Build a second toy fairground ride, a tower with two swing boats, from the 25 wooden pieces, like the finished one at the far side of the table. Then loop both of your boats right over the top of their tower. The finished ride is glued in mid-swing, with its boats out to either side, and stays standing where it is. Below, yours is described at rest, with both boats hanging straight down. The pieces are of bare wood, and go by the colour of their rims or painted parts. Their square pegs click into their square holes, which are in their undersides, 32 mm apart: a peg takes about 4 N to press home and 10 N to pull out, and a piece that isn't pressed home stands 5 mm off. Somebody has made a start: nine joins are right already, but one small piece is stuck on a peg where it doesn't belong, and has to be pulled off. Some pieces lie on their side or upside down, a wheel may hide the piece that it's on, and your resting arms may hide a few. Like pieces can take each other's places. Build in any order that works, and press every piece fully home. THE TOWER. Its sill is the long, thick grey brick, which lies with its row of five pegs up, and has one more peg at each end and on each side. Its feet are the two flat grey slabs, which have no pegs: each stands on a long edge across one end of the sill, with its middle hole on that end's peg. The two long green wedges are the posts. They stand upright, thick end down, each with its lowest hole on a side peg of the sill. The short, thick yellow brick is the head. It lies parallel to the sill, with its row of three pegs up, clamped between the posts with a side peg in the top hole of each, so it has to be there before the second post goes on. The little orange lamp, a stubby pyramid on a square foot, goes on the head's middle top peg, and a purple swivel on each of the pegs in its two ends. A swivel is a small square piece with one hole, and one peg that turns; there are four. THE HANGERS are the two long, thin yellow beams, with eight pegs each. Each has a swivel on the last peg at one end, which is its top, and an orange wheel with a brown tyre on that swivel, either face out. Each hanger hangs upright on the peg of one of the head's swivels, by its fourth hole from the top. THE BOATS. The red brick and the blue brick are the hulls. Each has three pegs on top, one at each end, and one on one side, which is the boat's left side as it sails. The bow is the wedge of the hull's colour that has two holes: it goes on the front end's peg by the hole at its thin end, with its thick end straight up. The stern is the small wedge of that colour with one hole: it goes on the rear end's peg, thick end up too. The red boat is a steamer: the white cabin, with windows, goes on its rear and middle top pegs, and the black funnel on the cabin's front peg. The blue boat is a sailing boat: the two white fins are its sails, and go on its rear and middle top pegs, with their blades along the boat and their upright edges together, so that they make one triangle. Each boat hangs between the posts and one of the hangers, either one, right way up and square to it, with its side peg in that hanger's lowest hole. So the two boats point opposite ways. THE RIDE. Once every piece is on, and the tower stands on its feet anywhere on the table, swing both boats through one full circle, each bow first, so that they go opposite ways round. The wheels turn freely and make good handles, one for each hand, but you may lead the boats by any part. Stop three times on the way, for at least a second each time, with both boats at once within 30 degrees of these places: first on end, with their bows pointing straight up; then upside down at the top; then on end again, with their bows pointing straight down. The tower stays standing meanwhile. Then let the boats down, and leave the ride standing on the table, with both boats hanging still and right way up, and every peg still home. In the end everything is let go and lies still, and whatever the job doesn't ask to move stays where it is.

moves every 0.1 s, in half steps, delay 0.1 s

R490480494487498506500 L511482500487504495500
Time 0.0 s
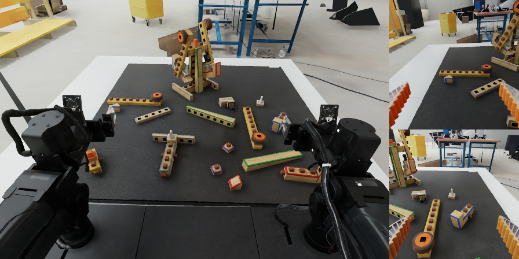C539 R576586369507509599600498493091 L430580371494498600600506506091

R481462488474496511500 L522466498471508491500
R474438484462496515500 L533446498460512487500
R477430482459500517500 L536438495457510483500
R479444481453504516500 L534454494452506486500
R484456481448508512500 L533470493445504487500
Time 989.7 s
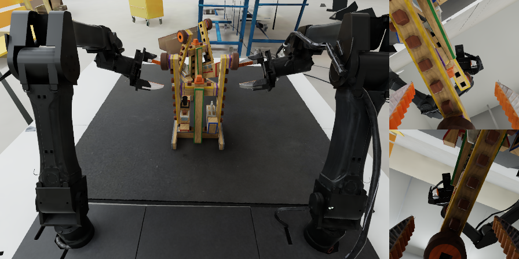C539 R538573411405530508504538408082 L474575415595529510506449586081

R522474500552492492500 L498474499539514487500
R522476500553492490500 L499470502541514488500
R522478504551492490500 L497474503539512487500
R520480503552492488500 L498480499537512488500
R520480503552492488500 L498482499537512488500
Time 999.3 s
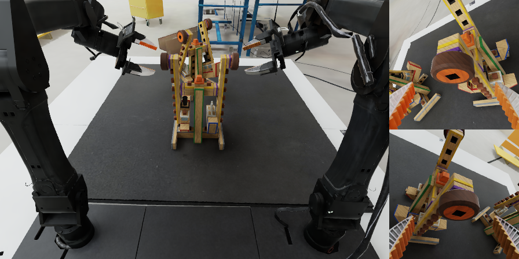C539 R537558405413542525503454589082 L470558405587544522497550414081

R481504516 L521504519509498499500
R477502515 L521512517
R480504512 L518514515
R486504509 L511514515
R488502510 L509514516501494503500
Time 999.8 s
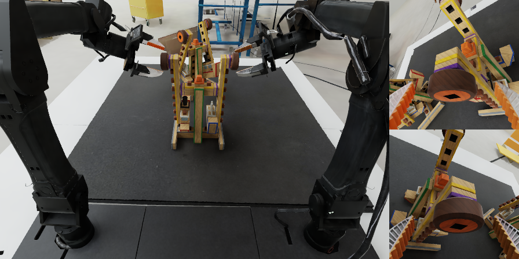C539 R533560407413542524503456590082 L475558405589541523496554416081

R488504510 L509518516499494504500
R488502508 L507518516499494504500
R491502507 L504518517500494506500
R491502507 L502522516498492506500
R496498505 L499522515498492506500
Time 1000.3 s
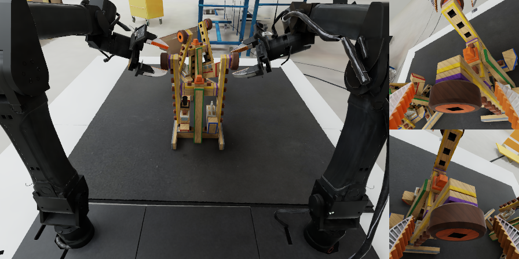C539 R530562408413543524503456590082 L478558406589539522497555417081

R498496506 L494524515498492506500
R500496504 L492520514500492506500
R501498503 L492518514499492508500
L493518512499492508500
L493518512499494508500
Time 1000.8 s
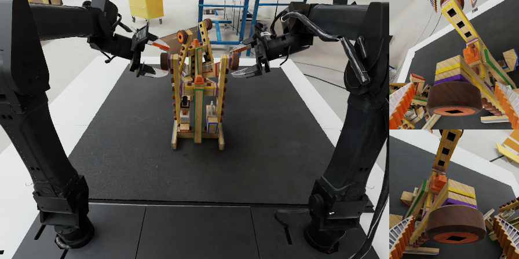C539 R530562408413542524504456590082 L478559406589539523497555416081

R501496503 L493516512498494506500
R501496503 L493516512498494506500
R499496502 L493516512498494506500
R500496500 L493516512498494506500
L493516512498494506500
L493516512498494506500
R500496500 L494516510498494506500
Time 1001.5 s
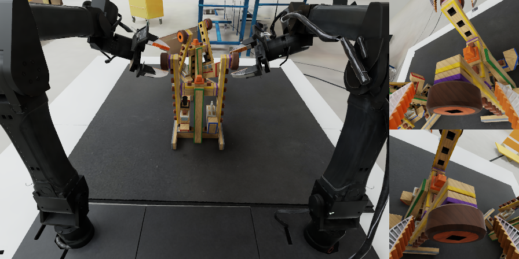C539 R530562408413542525504456590082 L478559406589540523497555416081

R500494500 L495514509499496504500
R500494500 L495512507
R500494500 L496510505
R500494500 L498510506
R500494500 L496510505
R500494500 L496510505
R500494500 L496510505
R500494500 L496510505
R501494498 L496510505
R501494498 L498510506
R501494498 L498510506
R500494500 L499508504
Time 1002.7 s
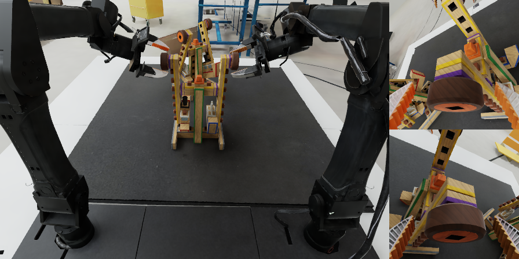C539 R530562408413543525504456590082 L478560407588541524498555416081

R500494500 L499510504
R501494498 L497510503
R501494498 L499508504
R501494498 L499508504
R500494500 L499510504
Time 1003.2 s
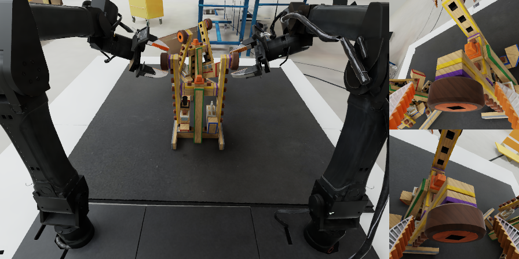C539 R530562408413543525504456590082 L478560407588541525498555417081

R500494500 L497510503
R500496500 L499508504
R501496498 L499510504
R501494498 L499510504
R501496498 L499510504
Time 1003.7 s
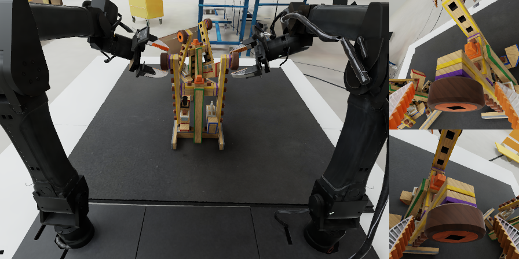C539 R530562408413543525504456590082 L478560407588541525498555417081

R501494498 L499508504
R501494498 L499510504
R501496498 L497508503
R501496498 L497508501
R501496498 L499508502
